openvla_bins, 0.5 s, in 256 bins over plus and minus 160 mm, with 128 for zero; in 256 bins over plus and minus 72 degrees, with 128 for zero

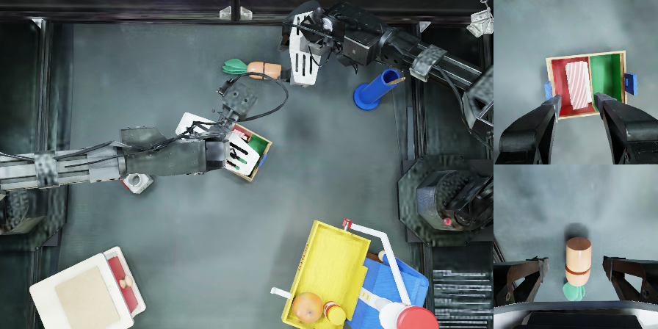R 78 -222 805, -29 9 95, -6 99 -11, 60. L -38 -47 737, 19 -18 96, 86 51 -7, 36. Camera 835, 4 -11 -99

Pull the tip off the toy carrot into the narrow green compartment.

129 128 128 128 128 128 236 135 61 122 161 162 162 190
